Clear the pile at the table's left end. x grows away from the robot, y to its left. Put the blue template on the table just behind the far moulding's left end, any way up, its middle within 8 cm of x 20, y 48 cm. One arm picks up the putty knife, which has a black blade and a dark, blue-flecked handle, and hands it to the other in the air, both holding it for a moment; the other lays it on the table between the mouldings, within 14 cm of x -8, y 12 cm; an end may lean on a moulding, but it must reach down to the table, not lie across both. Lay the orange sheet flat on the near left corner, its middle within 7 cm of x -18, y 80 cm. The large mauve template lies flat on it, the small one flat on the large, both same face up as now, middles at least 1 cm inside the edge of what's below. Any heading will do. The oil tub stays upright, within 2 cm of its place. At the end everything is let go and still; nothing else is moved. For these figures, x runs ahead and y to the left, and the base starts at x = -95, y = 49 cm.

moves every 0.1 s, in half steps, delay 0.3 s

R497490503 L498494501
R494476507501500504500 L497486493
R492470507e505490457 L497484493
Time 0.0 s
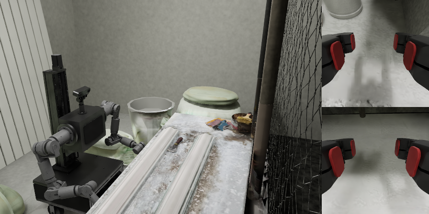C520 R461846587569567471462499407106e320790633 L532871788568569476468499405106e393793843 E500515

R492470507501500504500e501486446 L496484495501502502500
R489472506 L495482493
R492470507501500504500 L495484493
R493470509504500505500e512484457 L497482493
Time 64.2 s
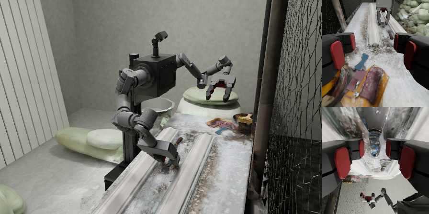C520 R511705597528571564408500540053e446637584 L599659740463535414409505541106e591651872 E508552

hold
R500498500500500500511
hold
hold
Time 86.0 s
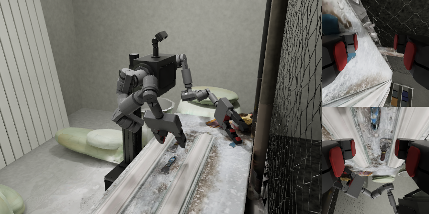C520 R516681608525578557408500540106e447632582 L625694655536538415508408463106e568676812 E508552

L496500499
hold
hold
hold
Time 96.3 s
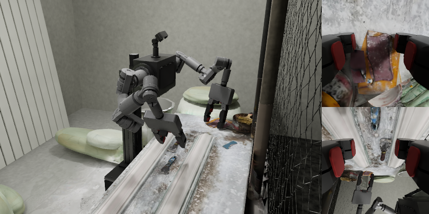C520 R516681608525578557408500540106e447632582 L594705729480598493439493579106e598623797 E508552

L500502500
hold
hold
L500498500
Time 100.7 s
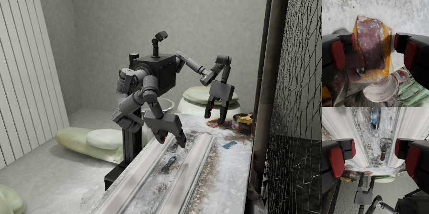C520 R516681608525578557408500540106e447632582 L597702741481598493439493579106e601629804 E508552

L502504499
L503504501
L501504502
L501504502
L502504499
L502504499
hold
L500502500
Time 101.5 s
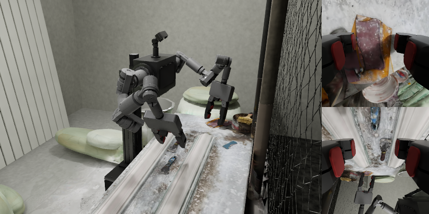C520 R516681608525578557408500540106e447632582 L597703741480598493439493579106e601629805 E508552

hold
L500502500
hold
L500502500
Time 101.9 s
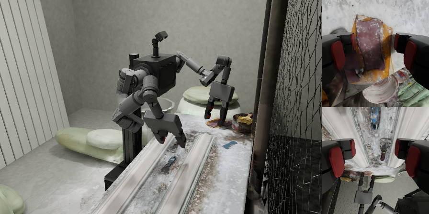C520 R516681608525578557408500540106e447632582 L597704741480598493439493579106e601630805 E508552

L502502499
L500500500
L500500500
L501498502
L501496502
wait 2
L508500500
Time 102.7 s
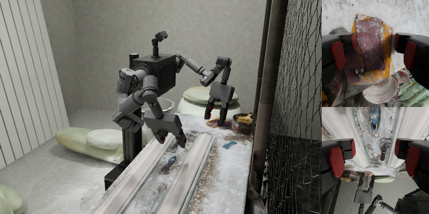C520 R516681608525578557408500540106e447632582 L597704741480598493439493579106e601630805 E508552

L517500501
L516500505
L514500510
L514500512
L514498510
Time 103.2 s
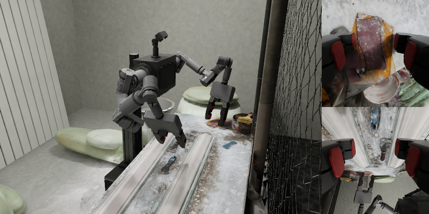C520 R516681608525578557408500540106e447632582 L599704741480598493440493580106e601629806 E508552

L511498509
L509500510
L509500510
L509500510
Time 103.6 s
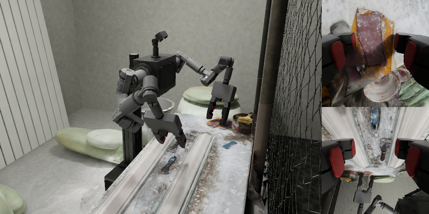C520 R516681608525578557408500540106e447632582 L602704744480598493440493579106e602629807 E508552

L509500508
L508498506e497506497
L506498506e494508495
L507500508
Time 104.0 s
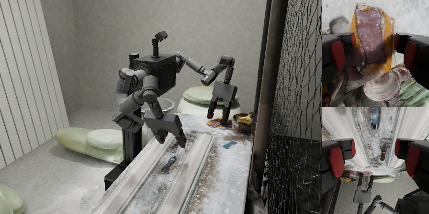C520 R516681608525578557408500540106e447632582 L603704745480598493440494580106e603629808 E508552

L506500506
L506500506
L506500505
L506498505
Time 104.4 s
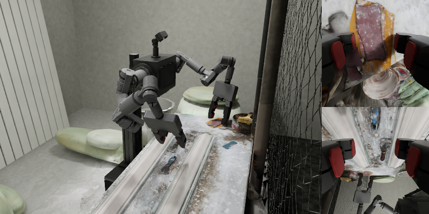C520 R516681608525578557408500540106e447632582 L605704747481598493439493579106e602630808 E508552

L506498505
L506500505
L506500505
L506498506
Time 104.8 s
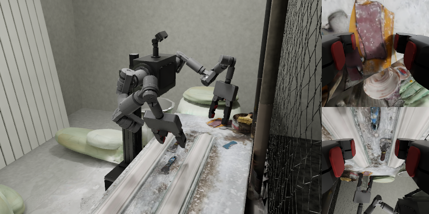C520 R516681608525578557408500540106e447632582 L606704748480598493440494580106e603630809 E508552

L506500506
L505500503
hold
hold
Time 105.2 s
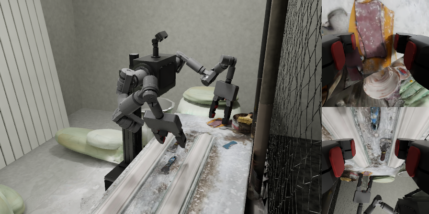C520 R516681608525578557408500540106e447632582 L607704749480598493440494580106e603630810 E508552

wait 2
L503498503
L508498506
L515500514
L519500519
L513498515
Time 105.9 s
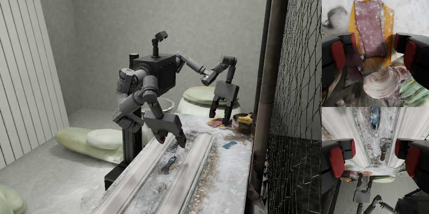C520 R516681608525578557408500540106e447632582 L608704749480598493440493579106e603630811 E508552

L513498515
L516500518
L512500513
L506498506e497504497
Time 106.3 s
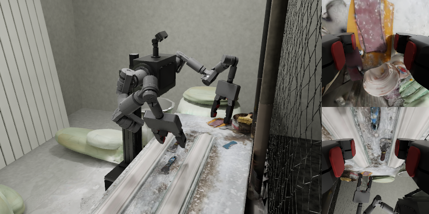C520 R516681608525578557408500540106e447632582 L611704752480598493440494579106e604629813 E508552

L506498505e496506495
L506500505
L504500505
L501486502
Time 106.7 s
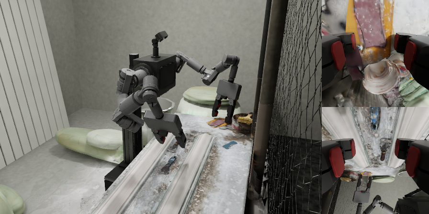C520 R516681608525578557408500540106e447632582 L614704755481598493439493579106e605629814 E508552

L497470497
L505450509498486507500
L512438519495472516500
L516434524493468519500
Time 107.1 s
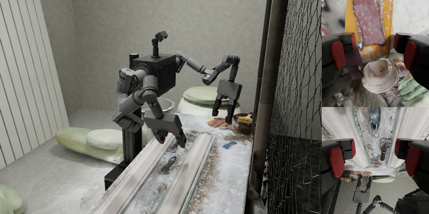C520 R516681608525578557408500540106e447632582 L614702756481598494439493579106e605627814 E508552

L514432525495468516500
L514432525495468516500
L516432524493468519500
L509460514495482512500
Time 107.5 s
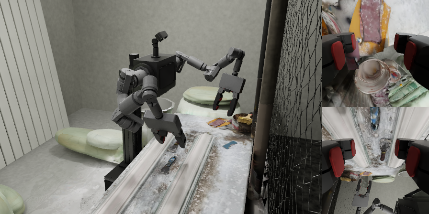C520 R516681608525578557408500540106e447632582 L617689760472595485424488564106e608620818 E508552

L503488503
hold
hold
hold
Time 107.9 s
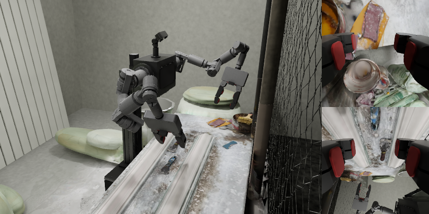C520 R516681608525578557408500540106e447632582 L619680764467592477417483552106e609615822 E508552

hold
L499500498e501502504
L498508494497494503500e502512514
L497518490490488509500e504526532
L496526489488482514500e505534551
L496530487485476519500e504540566
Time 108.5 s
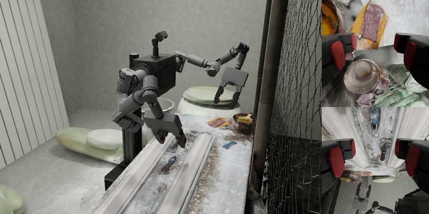C520 R516681608525578557408500540106e447632582 L619681763466591477416482552106e609616825 E508552

L495530485484470522500e500548580
L496528489483464526500e493550592
L498520492482460529500e486548603
L499514498481456533500e476544612
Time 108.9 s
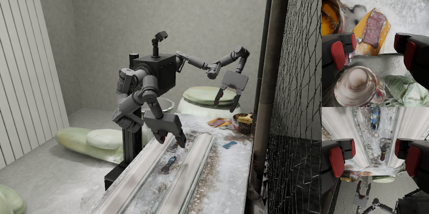C520 R516681608525578557408500540106e447632582 L618687760461583461411476539106e609624837 E508552

L503506503483454534500e467534617
L509498510487450538500e460522619
L514488517487448540500e453508619
L520484523490448541500e448494615
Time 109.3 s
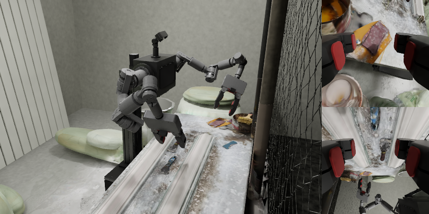C520 R516681608525578557408500540106e447632582 L618690759460567438410460515106e605632859 E508552

L525480526492448542500e447478605
L532478528495448544500e448462596
L537482530499448542500e450450583
L543486531500450542500e455440571
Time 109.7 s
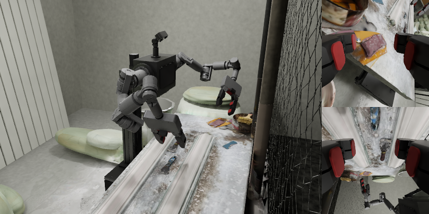C520 R516681608525578557408500540106e447632582 L623686763472549418428432484106e594630884 E508552

L543492531502452539500e462434554
L545496530503454537500e467432544
L541506529505458536500e477434528
L540510527506464532500e486438517
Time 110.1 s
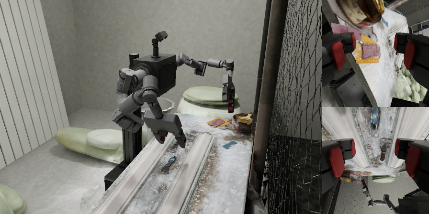C520 R516681608525578557408500540106e447632582 L631684769487544411456417465106e586621896 E508552

L534514523504468528500e490446509
L529512520505474522500e493456504
L517514516503482516500e496468501
L511508509503490510500e498480501
